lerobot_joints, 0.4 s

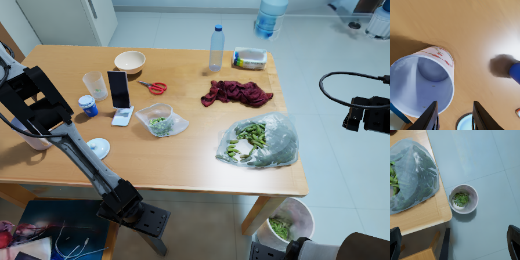R joints -13 77 99 -84 -5 -12, 274 -280 318, 47 -2 -88, 0 -100 2, 98. L joints 68 130 136 -86 0 0, 176 667 179, 7 17 -98, 93 -37 0, 33. Camera -124 -6 698, 57 19 -80, 32 -95 0
{"right_j1.pos": -13.5, "right_j2.pos": 77.3, "right_j3.pos": 99.2, "right_j4.pos": -84.4, "right_j5.pos": -5.2, "right_j6.pos": -12.4, "right_grip.pos": 100, "left_j1.pos": 68.1, "left_j2.pos": 130.0, "left_j3.pos": 136.2, "left_j4.pos": -85.8, "left_j5.pos": -0.1, "left_j6.pos": -0.4, "left_grip.pos": 33}

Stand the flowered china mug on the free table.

{"right_j1.pos": -13.5, "right_j2.pos": 77.3, "right_j3.pos": 99.2, "right_j4.pos": -84.4, "right_j5.pos": -5.2, "right_j6.pos": -12.4, "right_grip.pos": 100, "left_j1.pos": 67.9, "left_j2.pos": 130.8, "left_j3.pos": 136.7, "left_j4.pos": -86.9, "left_j5.pos": -0.3, "left_j6.pos": -0.5, "left_grip.pos": 35}
